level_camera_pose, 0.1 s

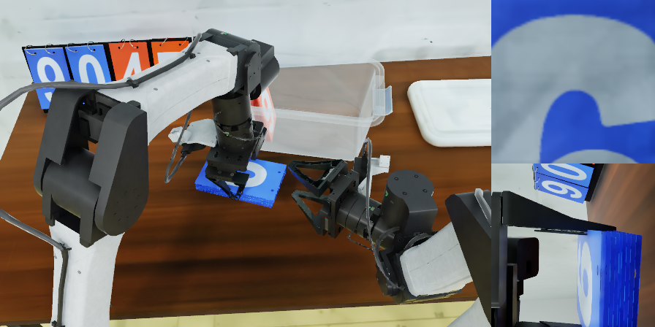R 70 568 416, -76 12 64, 11 99 -5, 73. L -26 597 451, 5 100 -8, 30 6 95, 75. Camera 700, -2 78 63, 100 3 0
R518642354424512564511599495073 L494649363505600492530506595075

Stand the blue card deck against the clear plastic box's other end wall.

R514642358425511566510599495073 L493643366511599496524501597063
